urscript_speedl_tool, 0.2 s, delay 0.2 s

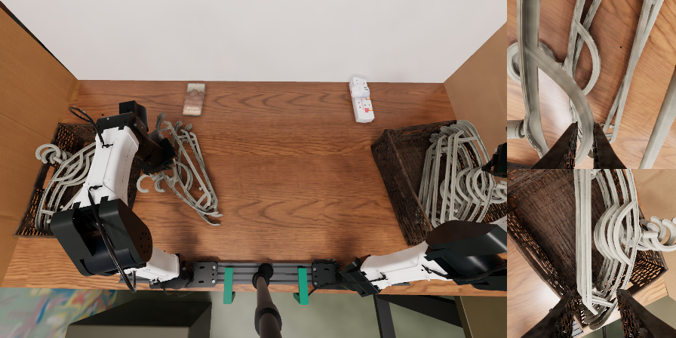R 573 500 187, 24 95 19, 93 -17 -33, 31. L -263 657 263, 15 99 5, 84 -15 51, 14. Camera 791, -1 93 36, 100 1 0

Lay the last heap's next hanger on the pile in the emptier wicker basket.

speedl(in_tool([0.000, 0.000, 0.000, 0.00, 0.00, 0.00]), a=5) # right
rq_move(162) # right
speedl(in_tool([0.007, -0.006, -0.036, 0.06, 0.06, 0.13]), a=5) # left
rq_move(255) # left
